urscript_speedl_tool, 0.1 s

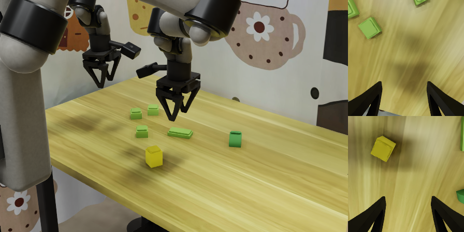R 10 553 1206, -2 100 0, 52 1 86, 55. L -190 550 1409, 6 100 -1, -35 1 -94, 55. Camera 685, 0 42 91, 100 0 0

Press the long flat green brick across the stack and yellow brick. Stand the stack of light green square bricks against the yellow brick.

speedl(in_tool([0.040, 0.056, 0.032, 0.03, -0.01, -0.10]), a=5) # right
rq_move(98) # right
speedl(in_tool([0.045, -0.051, 0.037, 0.01, 0.03, -0.16]), a=5) # left
rq_move(96) # left
